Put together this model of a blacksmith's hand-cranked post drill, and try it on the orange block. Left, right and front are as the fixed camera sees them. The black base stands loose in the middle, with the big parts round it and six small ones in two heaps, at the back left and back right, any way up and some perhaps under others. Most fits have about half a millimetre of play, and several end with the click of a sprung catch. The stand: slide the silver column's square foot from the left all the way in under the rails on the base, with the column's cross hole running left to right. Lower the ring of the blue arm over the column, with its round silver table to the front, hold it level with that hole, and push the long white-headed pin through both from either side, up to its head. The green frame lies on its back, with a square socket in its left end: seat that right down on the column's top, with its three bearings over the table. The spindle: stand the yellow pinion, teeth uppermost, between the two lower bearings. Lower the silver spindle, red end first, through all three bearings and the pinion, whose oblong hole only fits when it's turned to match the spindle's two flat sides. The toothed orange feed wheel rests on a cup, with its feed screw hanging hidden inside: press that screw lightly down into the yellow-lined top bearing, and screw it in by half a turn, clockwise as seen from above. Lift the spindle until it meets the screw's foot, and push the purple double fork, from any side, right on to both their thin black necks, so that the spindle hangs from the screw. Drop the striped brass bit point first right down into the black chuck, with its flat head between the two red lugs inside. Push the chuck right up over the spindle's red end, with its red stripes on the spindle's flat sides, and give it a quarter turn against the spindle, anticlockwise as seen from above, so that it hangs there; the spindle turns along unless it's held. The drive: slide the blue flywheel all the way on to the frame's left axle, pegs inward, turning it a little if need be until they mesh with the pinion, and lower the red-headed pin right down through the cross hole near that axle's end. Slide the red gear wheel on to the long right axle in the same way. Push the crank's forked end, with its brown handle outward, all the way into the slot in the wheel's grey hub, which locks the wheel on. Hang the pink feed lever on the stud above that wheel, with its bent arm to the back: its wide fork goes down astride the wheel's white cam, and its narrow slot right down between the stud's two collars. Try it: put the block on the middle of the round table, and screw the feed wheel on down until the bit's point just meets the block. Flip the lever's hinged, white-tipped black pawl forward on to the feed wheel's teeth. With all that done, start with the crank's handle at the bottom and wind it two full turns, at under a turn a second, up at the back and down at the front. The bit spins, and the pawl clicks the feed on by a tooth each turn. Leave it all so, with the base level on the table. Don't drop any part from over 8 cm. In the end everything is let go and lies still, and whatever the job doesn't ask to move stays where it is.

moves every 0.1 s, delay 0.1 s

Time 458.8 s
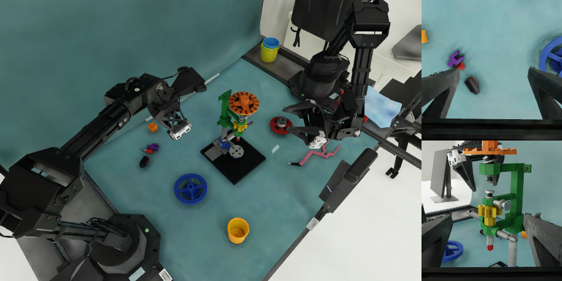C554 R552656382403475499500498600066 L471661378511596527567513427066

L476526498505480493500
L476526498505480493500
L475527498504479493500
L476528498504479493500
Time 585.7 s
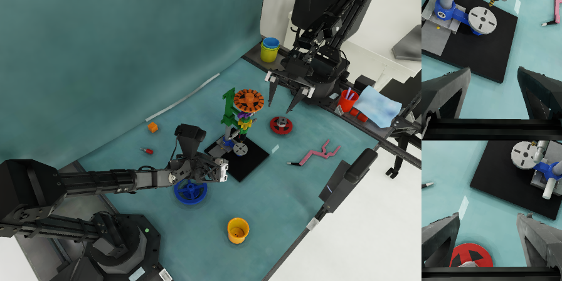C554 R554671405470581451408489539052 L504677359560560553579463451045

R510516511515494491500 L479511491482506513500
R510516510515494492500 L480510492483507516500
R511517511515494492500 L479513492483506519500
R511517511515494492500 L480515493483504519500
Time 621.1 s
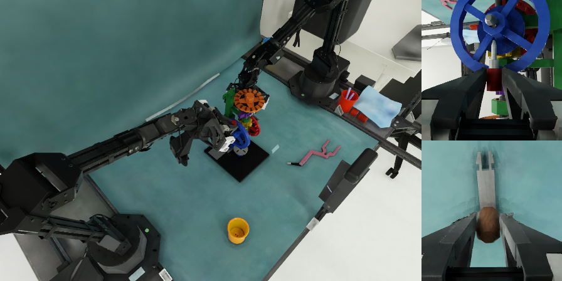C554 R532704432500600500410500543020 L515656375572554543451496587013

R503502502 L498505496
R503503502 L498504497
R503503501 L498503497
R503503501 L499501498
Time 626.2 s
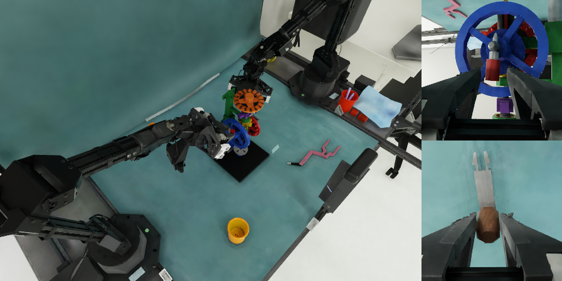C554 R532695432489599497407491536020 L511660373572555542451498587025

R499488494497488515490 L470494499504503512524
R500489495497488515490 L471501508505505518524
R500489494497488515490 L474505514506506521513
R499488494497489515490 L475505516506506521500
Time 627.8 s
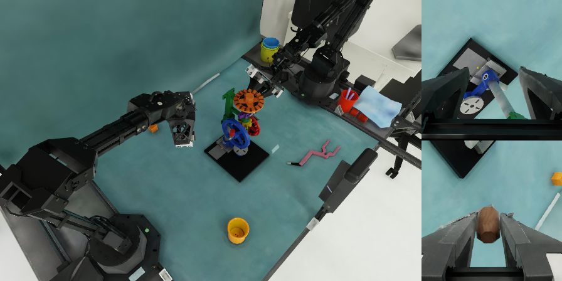C554 R531679424435567465430429495020 L481671386506592539502461592047

R503483488497490515490 L485507514503506523500
R503483487498490516490 L485507514504506523500
R504483486498490516490 L486507514504506523500
R504482486497491515490 L486506515504507523500
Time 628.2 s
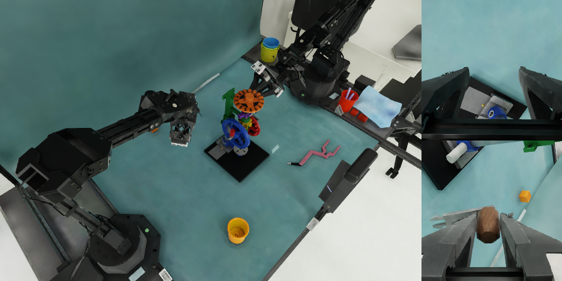C554 R531673421428553456446417489020 L476675390484590541518462591047

R504481485497491515490 L486506514503507523500
R505481485498491516490 L486506515504506523500
R505480484498491516490 L485508514504506523500
R506480483497492515490 L485508513503507523500
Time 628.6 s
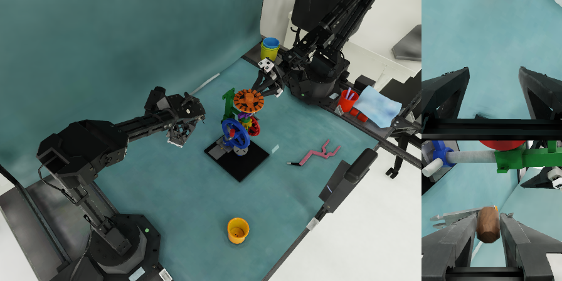C554 R532666416424538447464408486020 L471679394464582545534467588047

R506481483498492514490 L483509512503507524500
R507481482498492514490 L482510511502507525500
R507479480498492515490 L482510511503507524500
R507477478498492516490 L482511511503508524500
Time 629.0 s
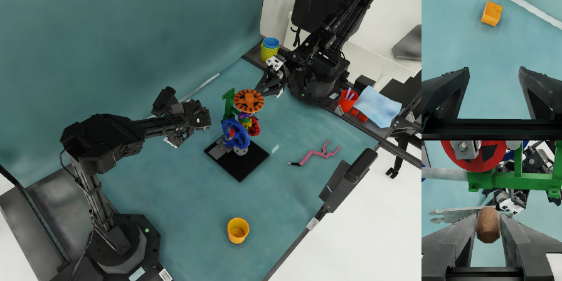C554 R534658411424523440483403484020 L465683398447569550548476584047

R507476476498493516490 L481510513503507523500
R507475475498493515490 L479510514502506522500
R508476475498494514490 L479510514502506521500
R509476474499494514490 L479510514502506520500
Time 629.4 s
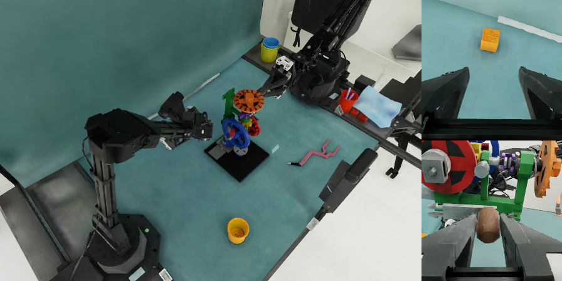C554 R537651404426509433503401483020 L460688403436553556559487580047

R507482477499495511490 L477511514501505517500
R504487481499496508490 L480511514501504513500
R501490485499498506490 L481509512501503510500
R500491487498498505490 L484507509501503508500
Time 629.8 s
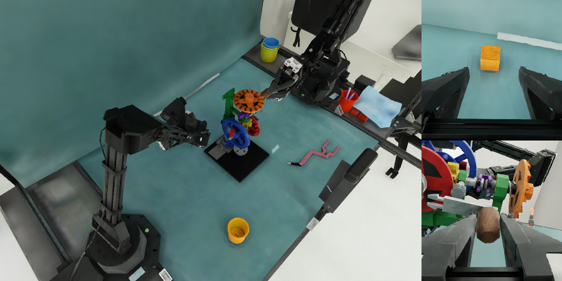C554 R539648398429503430514403482020 L455693408432542560564496576047

R501492488498498503490 L488504506501502507500
R498496490 L491503505501502504500
R497498491500499502490 L492501505501501503500
R496499492 L492501505
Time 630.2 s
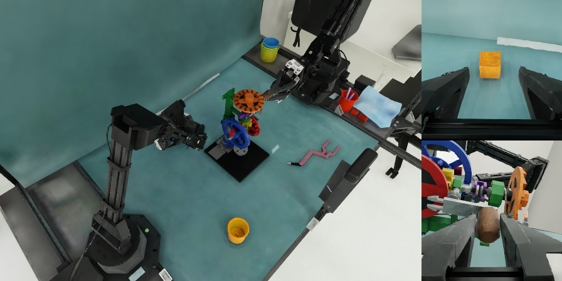C554 R539648396429501429516403482020 L453696410431539561566499575047

R497500491 L492502505
R496500492500499501490 L493501506501501501500
R496500492 L495500506
R498497493 L496497505
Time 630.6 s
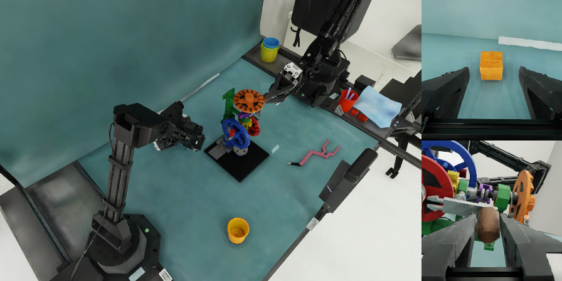C554 R538649395429502429516403481020 L451698411431539561567500575047

R498496495 L497495504
R498495495 L498494503
R498495496 L497494503
R499495496 L498494503
R499495496 L498494502
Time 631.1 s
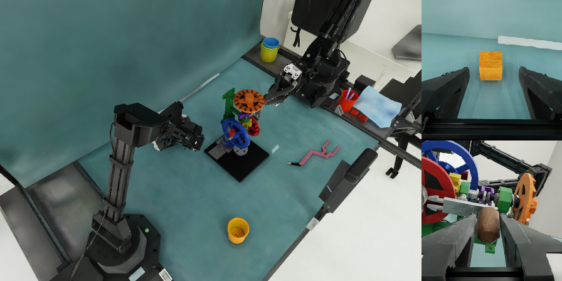C554 R538650394430502429516403481020 L451699411432539561567500574047

R499497497 L498495502
R499497497 L498495502
L499496501
L500497500
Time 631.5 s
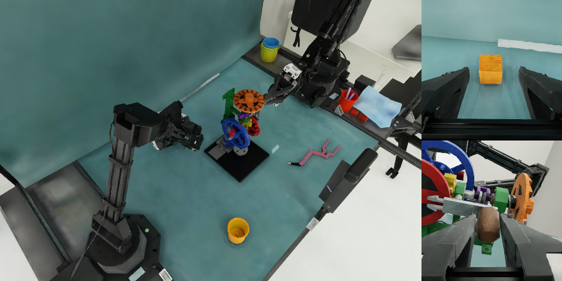C554 R538649394430501429517403482020 L450698412431538562567500574047

L500497500
L501497500
L501498500
hold
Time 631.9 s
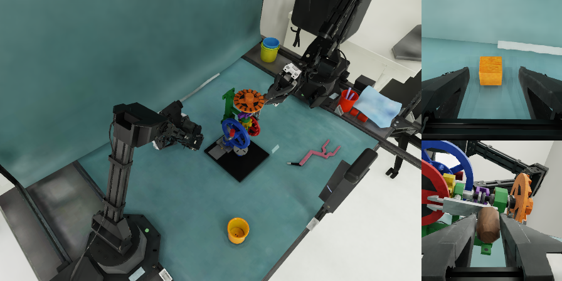C554 R538648394430501429517403482020 L450698412431538562567500574047

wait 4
R499502503
R497504504
R496506506501502500490
R496506507
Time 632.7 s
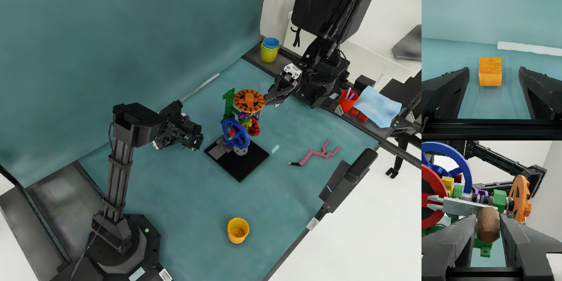C554 R537649393430500428517403483020 L450697412431538562567500574047

R498505506
R499505505
R499505505
R499505505
R499505504
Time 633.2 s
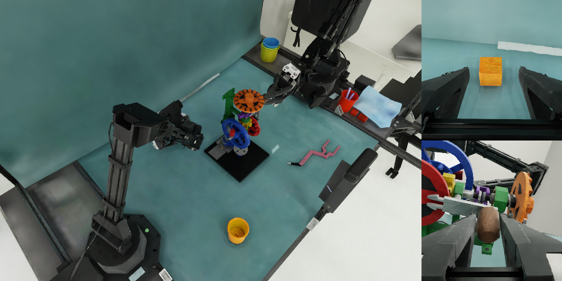C554 R537649394429501429517403482020 L450697412431538562567500574047

R500503502
R500503502
hold
hold
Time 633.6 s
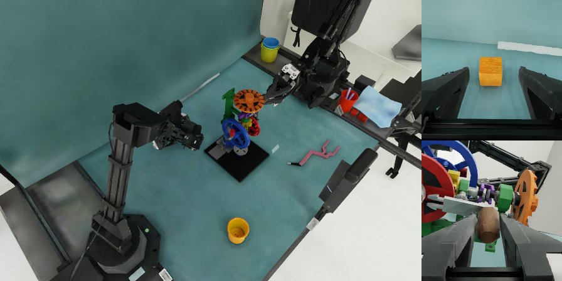C554 R537650395429501430517403481020 L450697412431538562567500574047

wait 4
R499502501
R499506502
R499504502
R500502501
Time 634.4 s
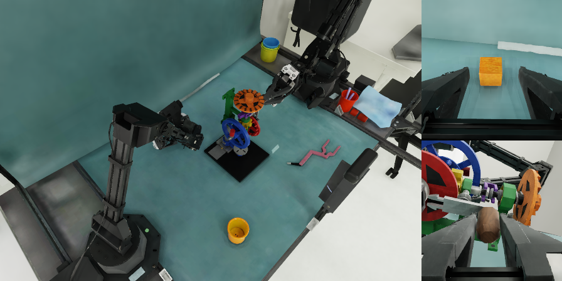C554 R536651396429501430517403481020 L450697412431538562567500574047

hold
hold
hold
R500502500
R501504499499500500490
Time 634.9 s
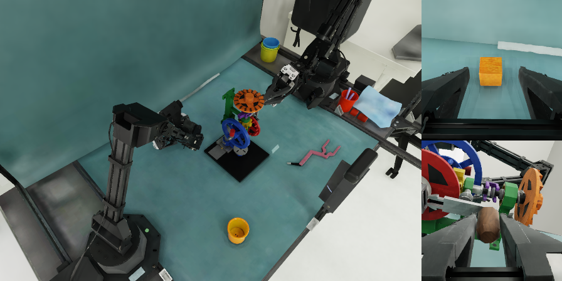C554 R536651396429501430517403481020 L450697412431538562567500574047

R500505500
R500507500
R500506501
R500506500
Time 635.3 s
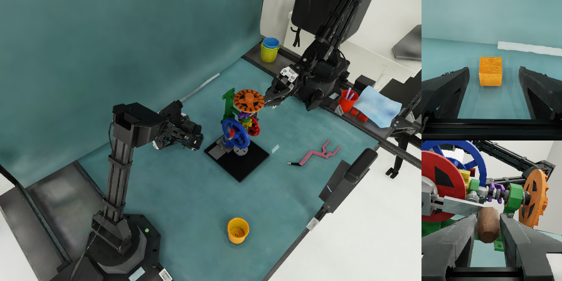C554 R536653396429501430517403482020 L450697412431538562567500574047

R499507501
R499508501
R499508501
R500508501
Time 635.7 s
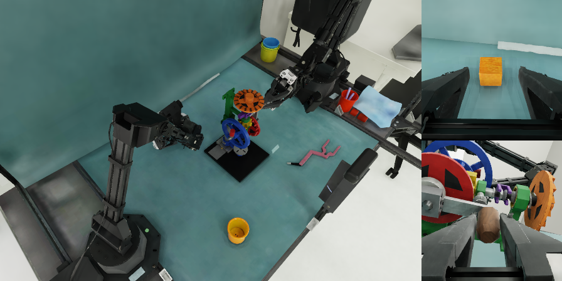C554 R536655396429500430518403482020 L450697412431538562567500574047

R500509501
R500509501502500499490
R500509501
R500507501
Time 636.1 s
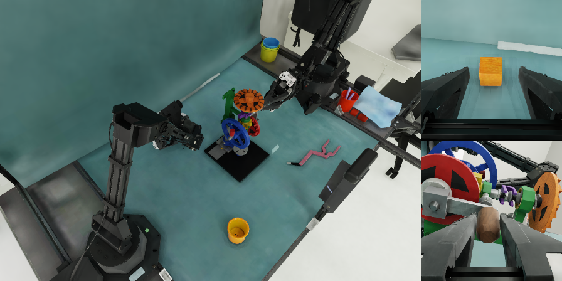C554 R536658396429501430517403482020 L450697412431538562567500574047

R500503501
R500502500
R501503501
R501503501
R501503501
R500503500
R500502500
R500502500
hold
R500502500
hold
R503501497
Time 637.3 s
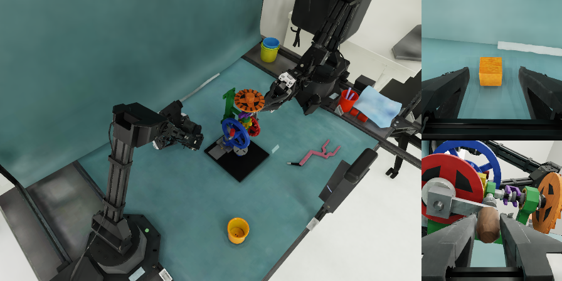C554 R536658396429501430518403482020 L450697412431538562567500574047

R506500494
R511500490
R515502486
R517507483
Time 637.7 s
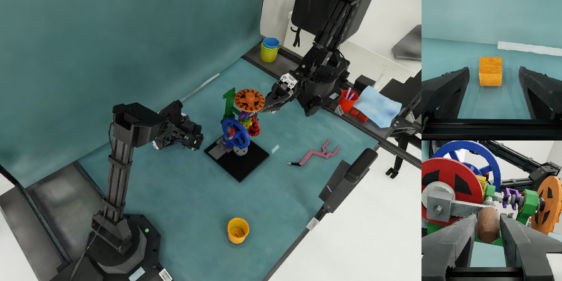C554 R538658394429501430517403481020 L450697412431538562567500574047

R516511484
R514515486
R511515489
R508516492
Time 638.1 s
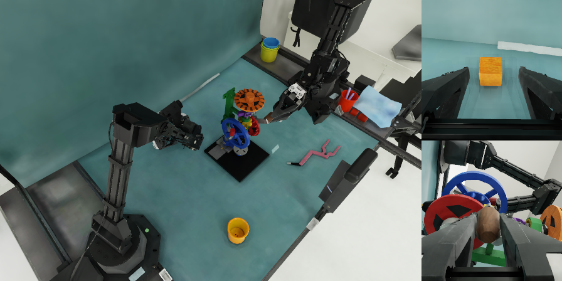C554 R544665388430503429516403480020 L450697412431538562567500574047

R506518494
R502519498
R499518500497500501490
R496518503497500501490
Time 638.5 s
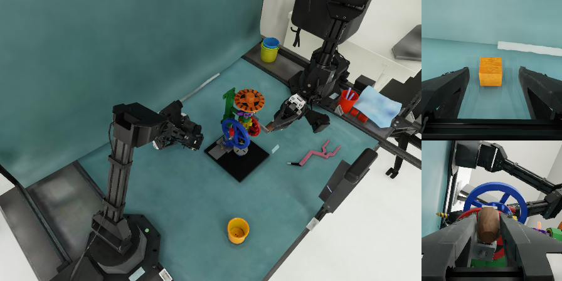C554 R545674387428504430515404479020 L450697412431538562567500574047

R495517505497499502490
R492514508497499502490
R490512509497498501490
R490509510498498500490 L495506503
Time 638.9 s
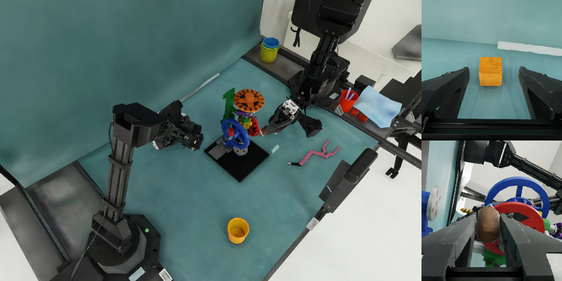C554 R541681391428502431517404480020 L450697412431538562567500574047

R491506510 L491511506
R495502506 L490512504
R497501504 L489514504
R497500504 L490514505498500501500
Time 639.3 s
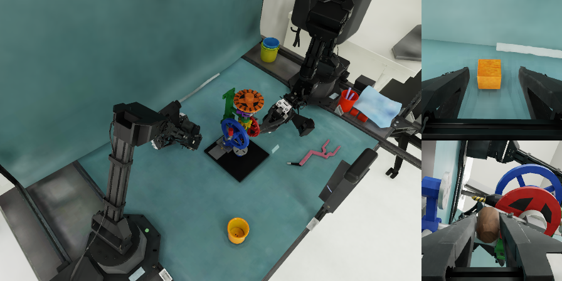C554 R538683394428501431517403480020 L448699414432538563567498574047

R497499504 L490514504
R498499504 L491511504
R499499503 L493510504
R499499503 L493511504
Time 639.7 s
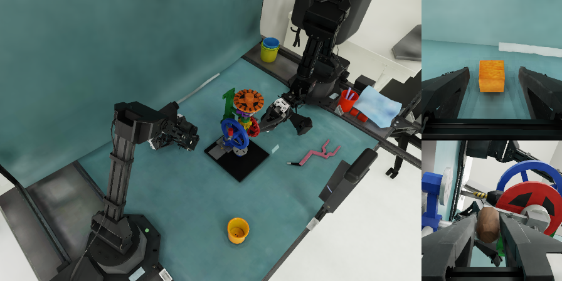C554 R537683395428501430518404481020 L446701415432538563568500574047

R499499502 L493511504
R499499503 L492511504
R500499502 L494509504
R499500502 L495507502
